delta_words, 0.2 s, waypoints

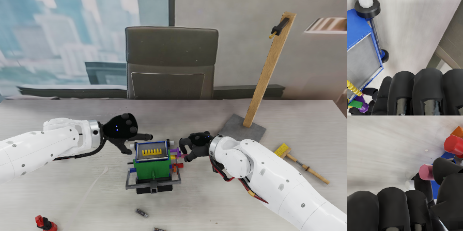R 38 643 416, -65 73 -21, 12 -18 -98, 11, tips -11 -137 188, -4 -152 186, -19 -117 104, -8 -115 99, 5 -116 88. L -130 598 449, 23 96 16, 76 -28 58, 63, tips -43 114 205, -31 187 200, -13 122 113, 1 121 103, 13 122 90. Camera 695, 0 73 69, 100 0 0

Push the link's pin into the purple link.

R right 0 close 11t500500500i500500500r500500500 L right 1 down 18 near 2 tipaway 0 open 2t501501500i500500500
